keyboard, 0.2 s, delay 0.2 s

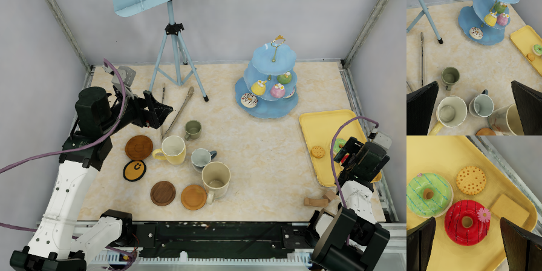R 492 884 398, 53 52 67, 78 0 -62, 76. L -148 625 452, 63 25 74, 77 -37 -53, 89. Camera 950, -3 87 49, 100 4 0

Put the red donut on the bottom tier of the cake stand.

R> f8
